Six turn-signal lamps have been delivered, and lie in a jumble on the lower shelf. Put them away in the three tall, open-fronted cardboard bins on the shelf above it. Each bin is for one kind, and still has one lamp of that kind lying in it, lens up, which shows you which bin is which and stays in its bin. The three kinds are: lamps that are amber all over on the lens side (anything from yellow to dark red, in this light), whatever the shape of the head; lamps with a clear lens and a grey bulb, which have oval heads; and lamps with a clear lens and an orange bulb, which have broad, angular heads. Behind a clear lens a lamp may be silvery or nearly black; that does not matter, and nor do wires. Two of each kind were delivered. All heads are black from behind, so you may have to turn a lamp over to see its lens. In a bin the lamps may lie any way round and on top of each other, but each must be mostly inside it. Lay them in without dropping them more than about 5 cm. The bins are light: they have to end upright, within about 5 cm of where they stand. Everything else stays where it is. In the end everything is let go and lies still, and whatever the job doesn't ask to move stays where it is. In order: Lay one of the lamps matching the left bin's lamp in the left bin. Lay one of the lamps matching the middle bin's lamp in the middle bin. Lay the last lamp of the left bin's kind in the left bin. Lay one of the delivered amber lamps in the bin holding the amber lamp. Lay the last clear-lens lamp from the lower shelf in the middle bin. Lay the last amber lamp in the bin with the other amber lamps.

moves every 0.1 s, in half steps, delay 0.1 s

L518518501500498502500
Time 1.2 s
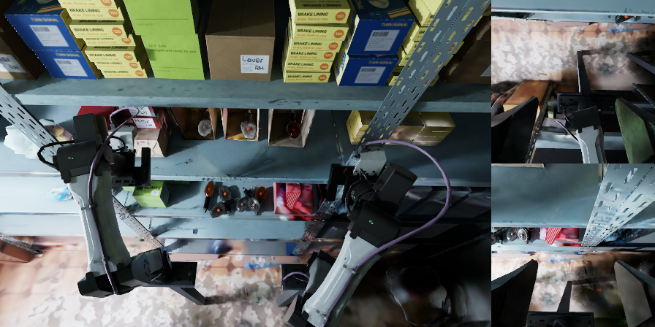C557 R573655341503553585600498498087 L426660344501589545600499500087

L538538504
L564560505502492504500
L575566508510486505500
L581572512516478507495
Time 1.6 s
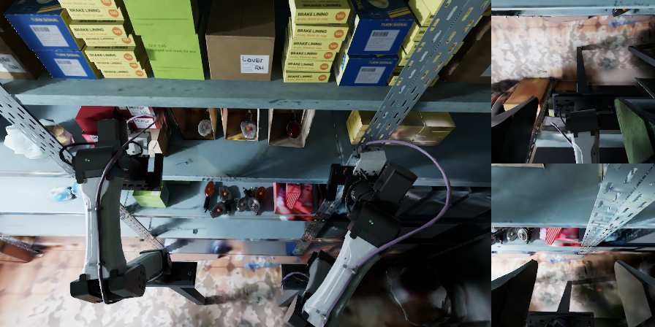C557 R573655341503553585600498498087 L436670343502591541600501494087

L579574520522470505495
L581576526528466505494
L581576528532464502500
L586574530536464502495
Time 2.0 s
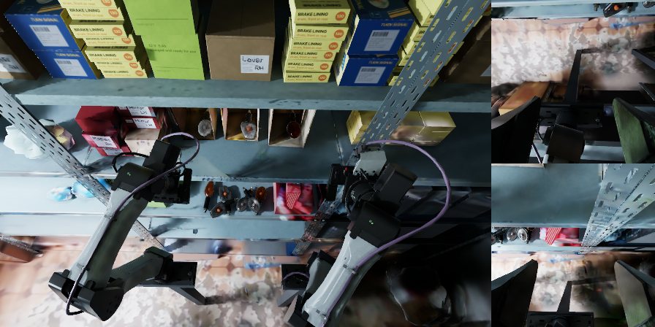C557 R573655341503553585600498498087 L451686342496589545600507495080

L586570530540462500500
L588572530542464500495
L587576528544464498500
L587578528546466498495
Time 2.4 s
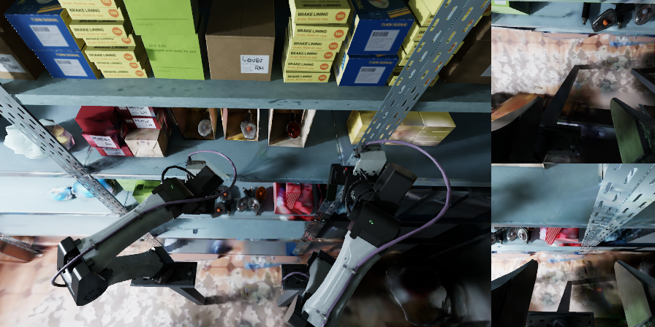C557 R573655341503553585600498498087 L468703342487581557599513505073

L589576526550468496500
L591578525550472494495
L589578526552474491500
L588580530550478492500
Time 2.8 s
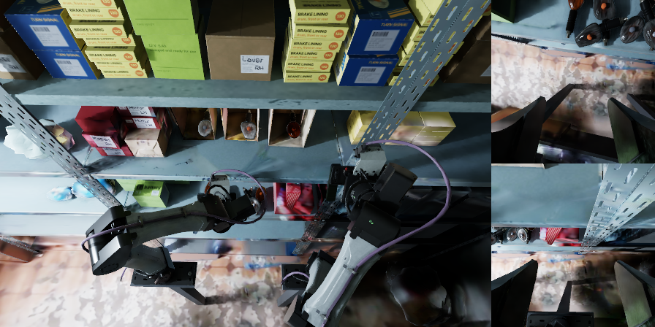C557 R573655341503553585600498498087 L482717343481571568598514514068

L586582532550480492500
L586582538548482490500
L594574543547484488500
L601566553547488484500
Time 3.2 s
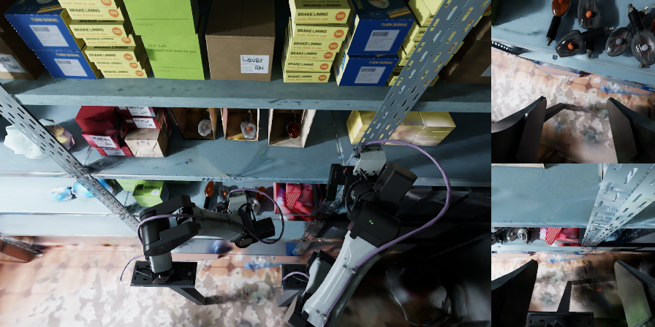C557 R573655341503553585600498498087 L493735346474558577597513523068

L597566557543490486500
L579556558538492490500
L567546559534492494500
L549528554528494497500
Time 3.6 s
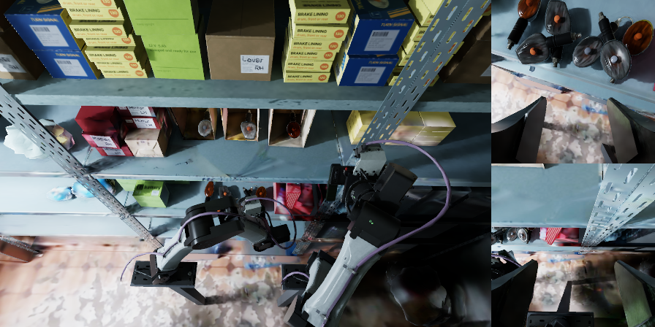C557 R573655341503553585600498498087 L507748353474547584596504528068

L535520550524494501500
L512506537518494503500
L499496528514496505500
L493490516510498507500
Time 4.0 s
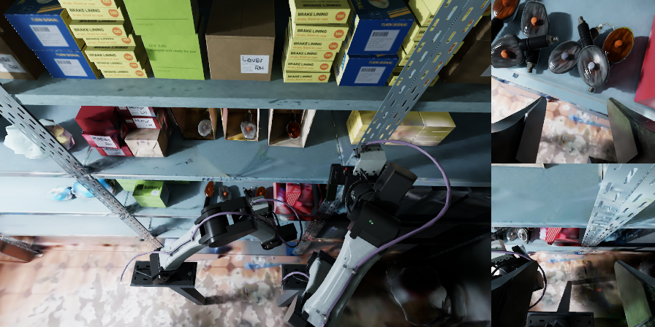C557 R573655341503553585600498498087 L512752357474543586596499529068

L491490512510498507500
L489492511508498510500
L489492511508498510500
L489492511508498510500
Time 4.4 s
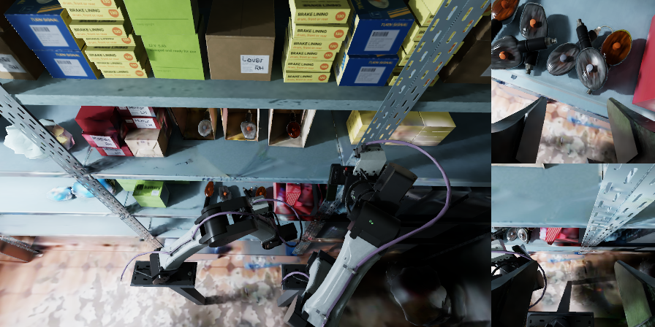C557 R573655341503553585600498498087 L513752358474542587596498529068

L489492511508498510500
L489492511506498510500
L489494511506498510500
L489494511506498508500
L489494511506498510500
L489494511506498510500
L488494509506498510500
L489492511506498510500
L489494511506498510500
L489494511506498510500
L489494511506498510500
L488494509506498510500
L489494511506498510500
L488494509506498510500
L486496507504498510500
L486496507504498510500
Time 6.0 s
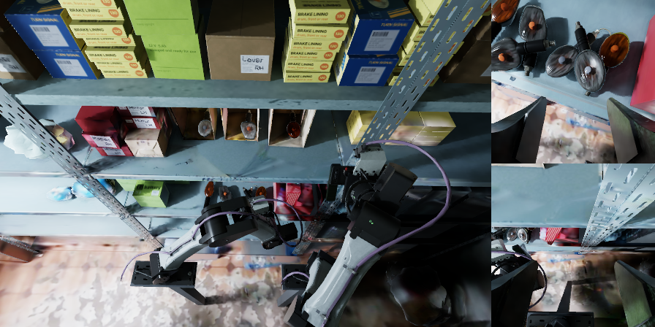C557 R573655341503553585600498498087 L513751358474541587596498529068

L486498507504498510500
L486498505504498510500
L491510520509496512500
L496520536515494513500
L499534558521492517500
L501540570525492519500
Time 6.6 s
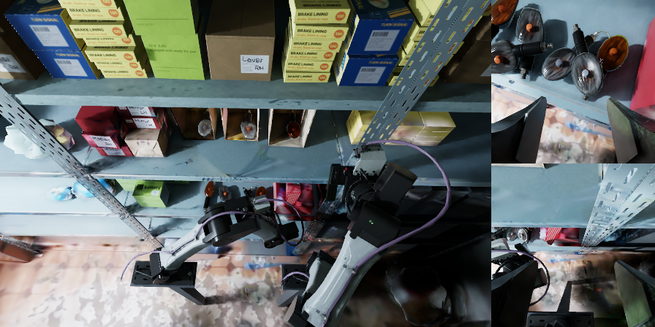C557 R573655341503553585600498498087 L514755362471537588595499532068

L499542568523494517500
L497542560519496513500
L494538546515498511500
L496536538510500507500
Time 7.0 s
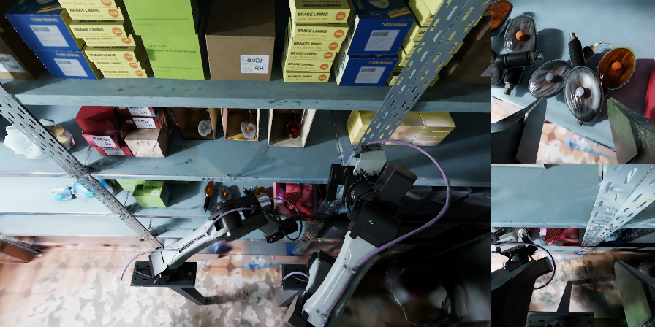C557 R573655341503553585600498498087 L513764371467529590594500535068

L499528530508500506500
L499522524506502504500
L497512516504500506500
L497506510504500506500
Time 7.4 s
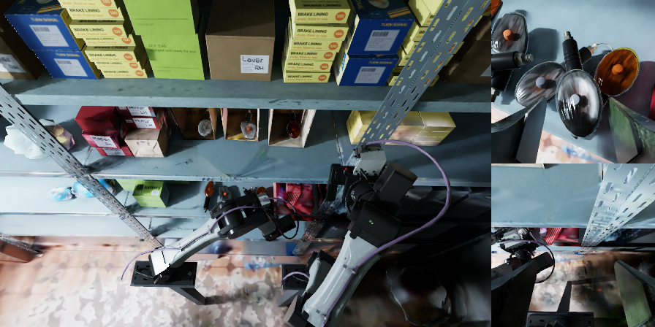C557 R573655341503553585600498498087 L514768375468528590594498534068

L490504504502500508460
L490504502502500510460
L488504503502500510460
L486504501502498510460
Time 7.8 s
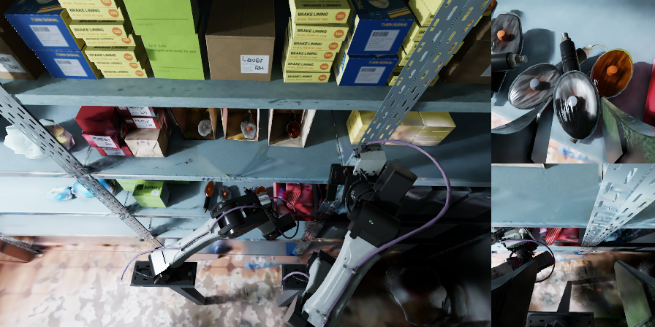C557 R573655341503553585600498498087 L515767375468528591594497534050

L486504501502498510460
L486504501502498510460
L486504501502498510490
L486504501502498510490
L488486499500500510490
L488468497500500508490
L488446495500500508490
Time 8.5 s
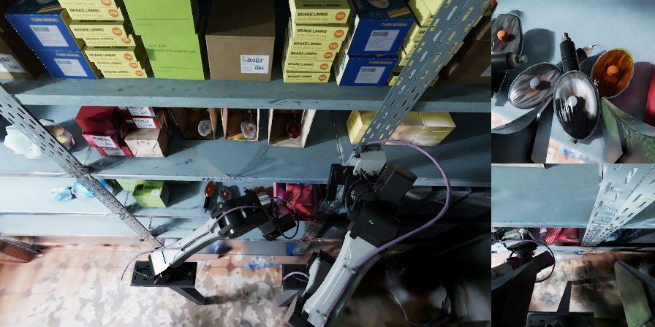C557 R573655341503553585600498498087 L515768375468528591594498534050

L490422493498500506490
L498404496
L504400498
L500426498
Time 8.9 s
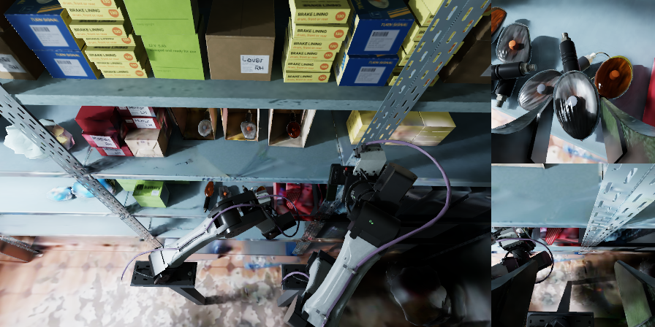C557 R573655341503553585600498498087 L515759375468528590594498534050

L492456494500500508490
L486476493500500508490
L486480493500500508490
L488480495500500506490
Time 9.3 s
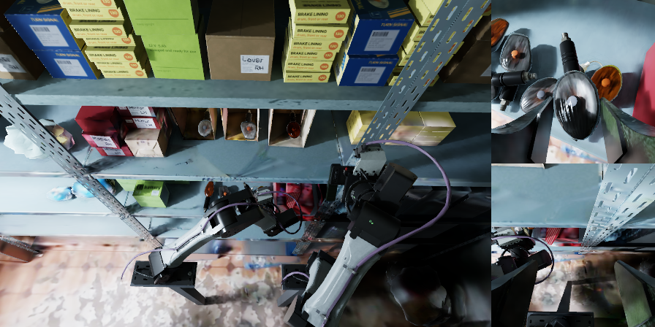C557 R573655341503553585600498498087 L514756374468528590594499534050

L494476496
L494476496
L496476496
L494476496
L494476496
L494476496
L496476496
L496476496
L496476498
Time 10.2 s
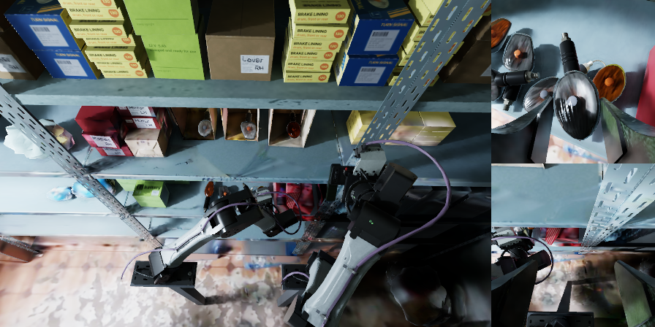C557 R573655341503553585600498498087 L514756374468529590594500534050

L496476500
L498476500
L498476500
L500476500
L500476500
L500476500
L500476500
L500476500
L500476500
L500476500
L500476500
L498478500
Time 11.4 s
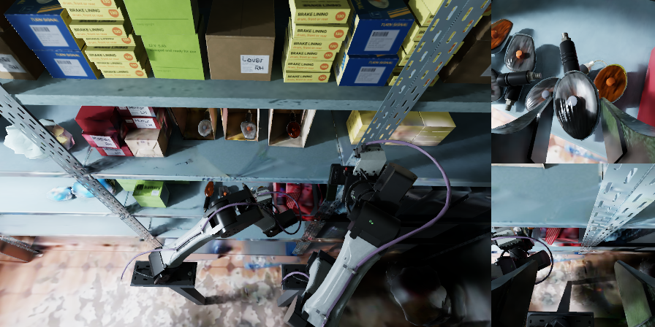C557 R573655341503553585600498498087 L514755374468529590594500534050

L496486500
L496494498
L494498498
L496498500
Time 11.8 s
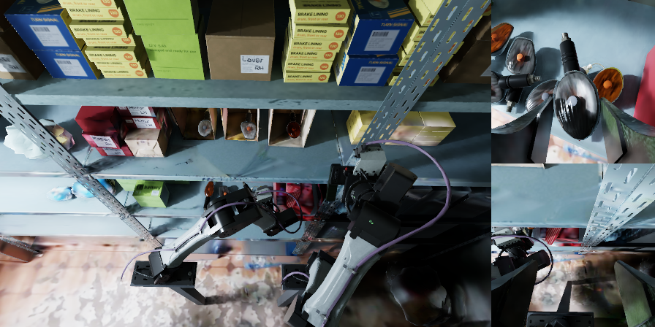C557 R573655341503553585600498498087 L514754374468529590594500534050

hold
hold
L493480478496504500490
L488462457490508499490
L484436429486516497490
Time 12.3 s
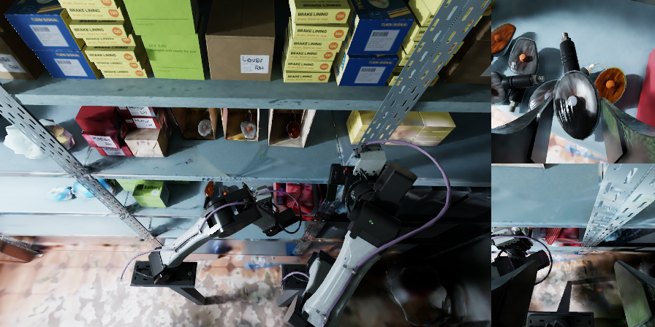C557 R573655341503553585600498498087 L511750371469530590595503532050

L494420412484522491490
L491412400484526491490
L487412399484526493490
L477412403486528497490
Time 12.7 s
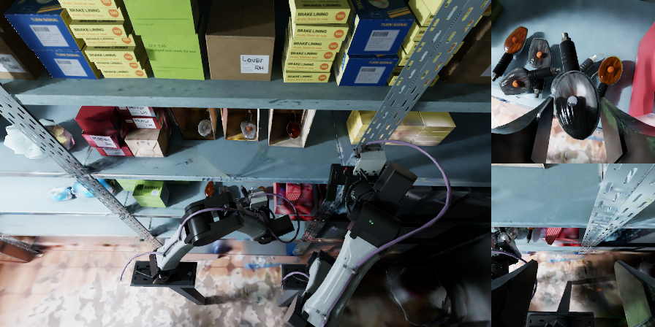C557 R573655341503553585600498498087 L509732356483537592598498518050

L471412405486528499490
L463410410490530500490
L464406414492532502490
L456404420494534506490
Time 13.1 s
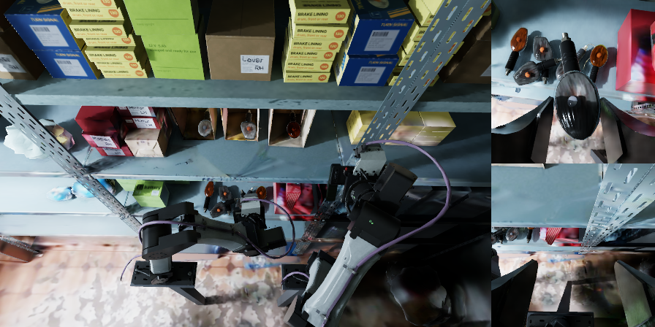C557 R573655341503553585600498498087 L505713342501539592600491502050

L452402426496536508490
L447400437500536510490
L443400445503536512490
L436400467505532516490
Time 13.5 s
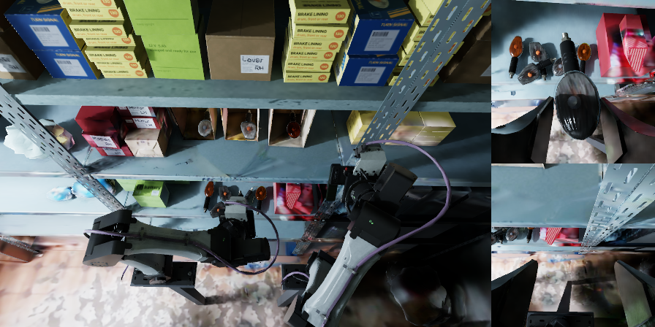C557 R573655341503553585600498498087 L498693332520537591598486484050

L433400487509528516490
L433406519509520520490
L438410539507514520490
L449416571507506516490
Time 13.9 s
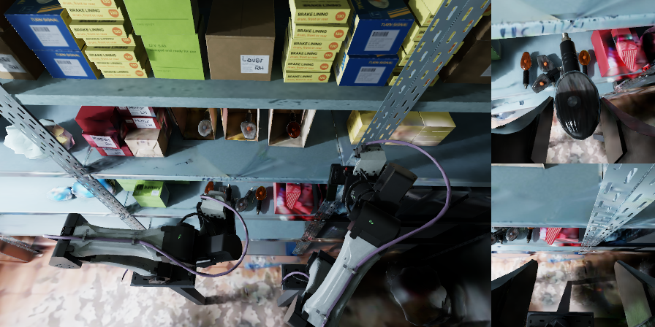C557 R573655341503553585600498498087 L483679336523535591597491478050

L462416588507504512490
L481416605512506503490
L500406616518512495490
L506404628524514493490
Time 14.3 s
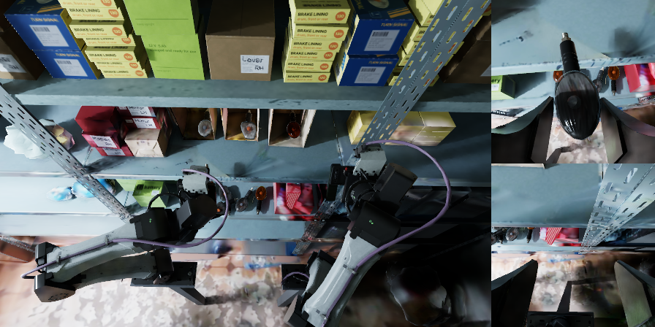C557 R573655341503553585600498498087 L469672353509535593600500490050

L509402636530514491490
L515406645532516490490
L522410655532520490490
L534418664529522489490
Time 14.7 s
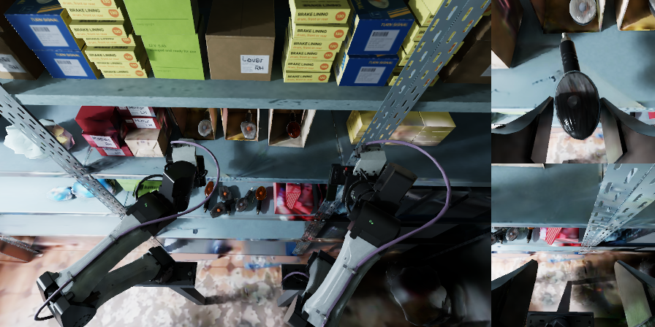C557 R573655341503553585600498498087 L461670373502534594600503497050

L542416668529524487490
L546418666531524486490
L540416666531522486490
L533432649531520486490
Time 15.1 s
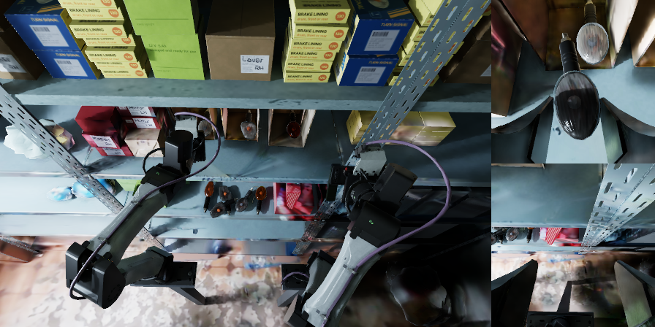C557 R573655341503553585600498498087 L461671392503536593600503496050

L531448635531518488490
L525476605531514488490
L522492587531512488490
L517504563526510491490
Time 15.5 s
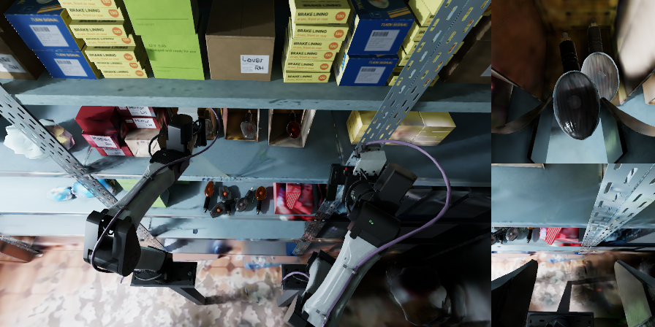C557 R573655341503553585600498498087 L460675406504534594600501496050

L514526543516508493490
L518514533514508495490
L522496531516510493490
L524476533520510493490
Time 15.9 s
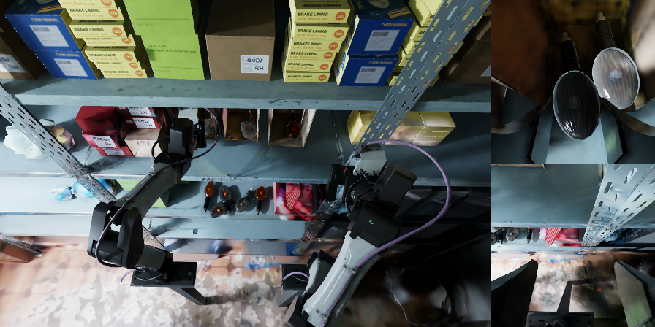C557 R573655341503553585600498498087 L459681407502534594600502497050

L524476533518510493490
L522476533518510493490
L522476533518510493490
L522476533518510493490
L524476533518510493490
L524476533518510493490
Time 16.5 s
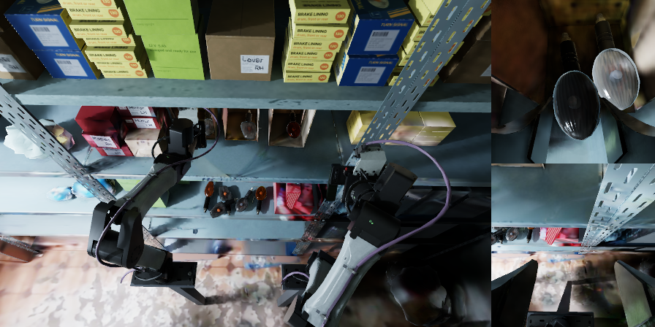C557 R573655341503553585600498498087 L459681407502534594600502497050

L521476529516510493490
L521476525516510493490
L519476525514510493490
L519476525514510493490
L521476525514510493490
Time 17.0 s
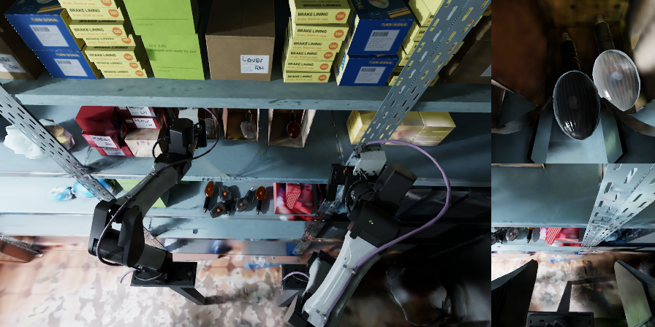C557 R573655341503553585600498498087 L459681408503533594600501497050

L521476525516510493490
L519476525514510493490
L519476525514510493490
L519476525516510493490
L519476525516508495490
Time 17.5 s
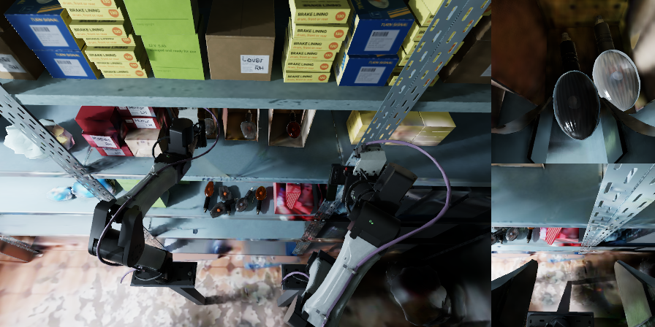C557 R573655341503553585600498498087 L459681408503533594600501496050

L519476525514508495490
L519476525514508495490
L519476525514508495490
L519476525516508495490
L519476525516508495490
L519476521514508495490
L517476519512508495490
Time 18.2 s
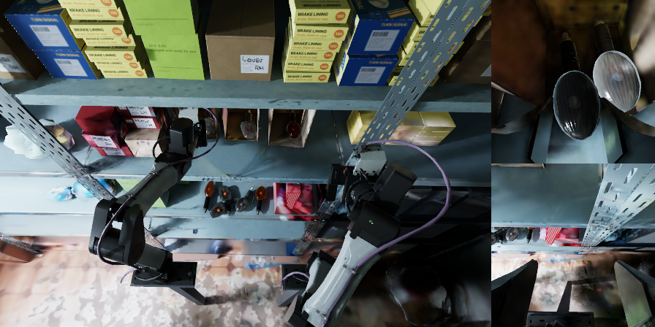C557 R573655341503553585600498498087 L459681409503532595600501496050

L517476517512508495490
L517476517512508495490
L519466527516508493490
L524458535518508491490
L524460541520508491490
L522460543520508493490
L520460543520506493490
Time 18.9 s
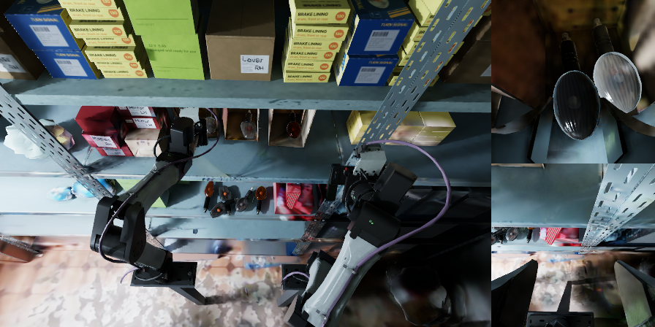C557 R573655341503553585600498498087 L460681411504531595600500495050

L518460537518506493490
L516460531518506493490
L515460525516506495490
L513460523516506495490
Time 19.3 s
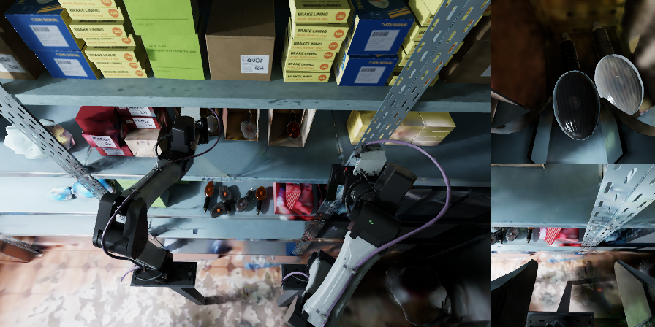C557 R573655341503553585600498498087 L461681412504530595600500495050

L513460523516506495490
L513460523516506495490
L513460523516506495490
L513460523516506495490
L513460521516506495490
L511462517514504495490
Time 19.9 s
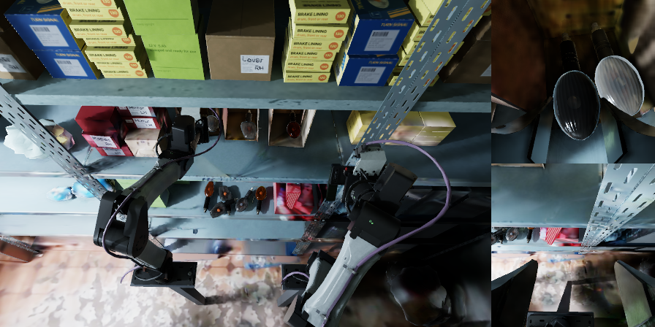C557 R573655341503553585600498498087 L462680414506528596600500494050

L507466512512502495490
L504472510510502496490
L504478508508500496490
L502478506508500496490
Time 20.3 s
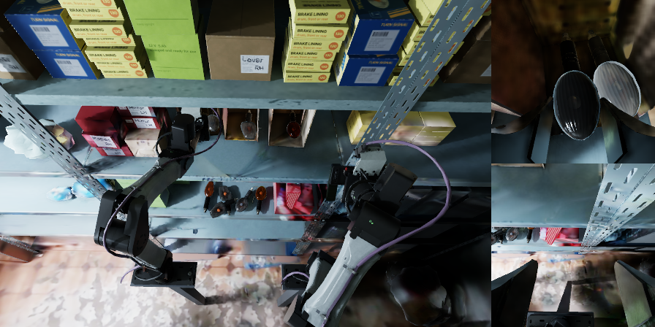C557 R573655341503553585600498498087 L462679415507527596600499493050

L502478506508500498490
L502478506508500498490
L502480506508500498490
L502480506508500498490
L502480506508500498490
L502480506508500498490
L502480506508500498490
L502482506506500498490
L502486504
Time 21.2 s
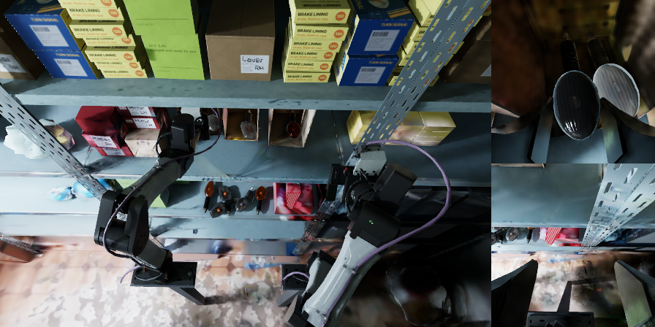C557 R573655341503553585600498498087 L462678415507525596600499493050

L502486504
L502486504
L502488504
R488512505498500502500 L502486504504500498514
R474524507494500502500 L502488502504500498509
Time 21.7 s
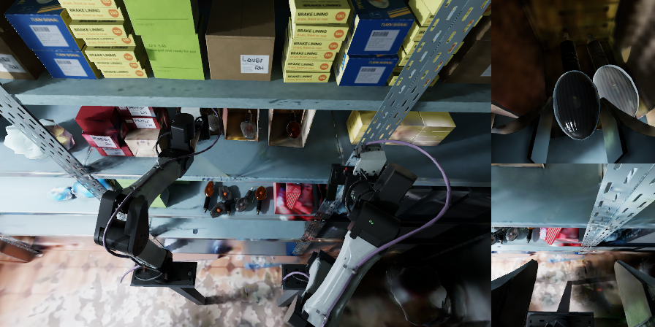C557 R573655341503554584600498498087 L462678415507525597600499493050

R459540512490502504500 L502488502504500498508
R457548516490510504500
R459554520490520502500 L498494498
R461558524492526502500 L498486498
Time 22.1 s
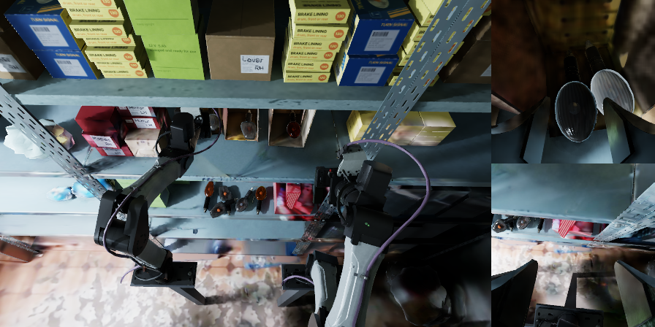C557 R561664342493561579600501509087 L463675416508522597600499492059

R457560528496534500500 L498476494
R456560532500538500500 L499478484494498500500
R444564535504542500495 L504478466490498500500
R438570541506546498495 L511468447490498502500
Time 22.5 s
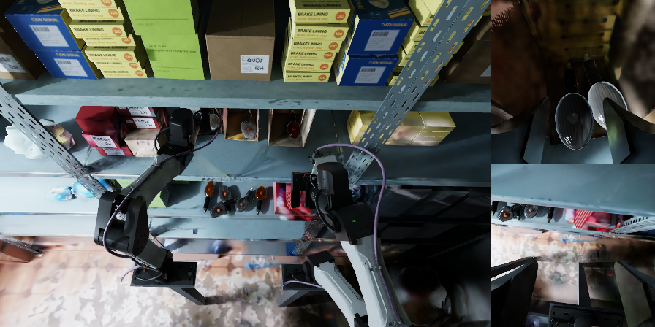C557 R548676343494567574600501507086 L463670417508520598600498492059

R430576540510548496495 L510466419492498500500
R426574538516550495500 L513470399494498500500
R424572534522548497500 L492494384490494500500
R421568530528546499500 L476528379480490501500
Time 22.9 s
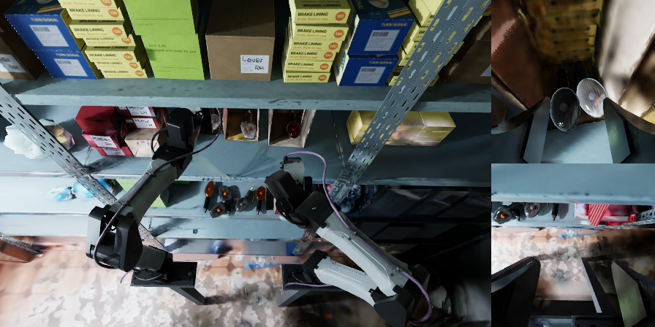C557 R530693346509570571600493495081 L466657404511514598599497489059

R419572528530544499500 L446558377468484502500
R417570524534540498500 L426568376462482502500
R415572524534538498495 L406572373456478500500
R411568524538534500495 L392574373452476500500
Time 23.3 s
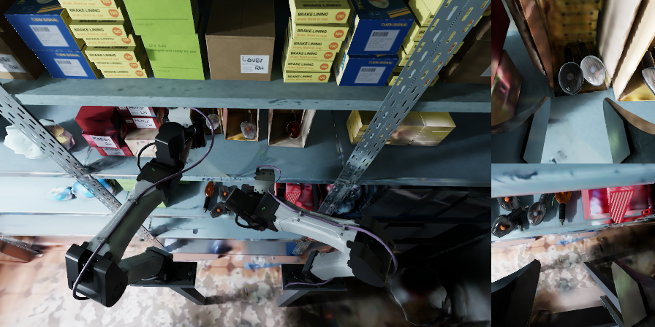C557 R515710347524564573597486481078 L457656387506521598600495495059

R405562529540530504500 L380578380448472501500
R405562529542526504500 L380580382444474499500
R409566529540522504500 L386572384444476497500
R413570530538518500500 L390554385446476495500
